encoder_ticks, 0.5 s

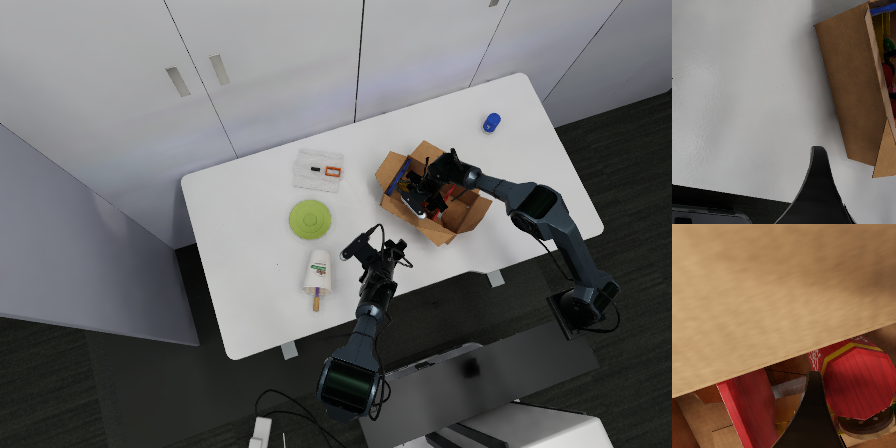R joints 27 140 -103 8 53 -90, 407 -58 99, -2 13 -99, 92 39 3, 51. L joints -38 82 -36 16 13 -77, 272 116 245, 46 -32 -83, 31 -81 49, 49. Camera 48 321 1455, 26 -9 -96, -32 -95 0
2354,3645,876,2136,2653,1026,51,1618,2984,1641,2229,2192,1175,49

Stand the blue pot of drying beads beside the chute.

2240,3571,809,2171,2740,1164,66,1618,2984,1641,2229,2192,1175,50
